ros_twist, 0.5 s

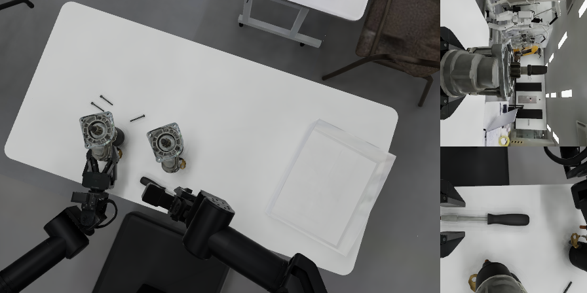R 336 13 80, 4 37 -93, 100 -8 1, 32. L 398 265 105, 97 24 1, 24 -97 0, 48. Camera 430 -98 1156, 9 4 -99, 36 -93 0

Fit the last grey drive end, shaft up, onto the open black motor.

right_twist: {linear: {x: 0.000, y: 0.000, z: 0.000}, angular: {x: 0.00, y: 0.00, z: 0.00}}
right_gripper: {position: 0.032}
left_twist: {linear: {x: 0.000, y: 0.001, z: -0.009}, angular: {x: 0.00, y: 0.00, z: 0.00}}
left_gripper: {position: 0.003}
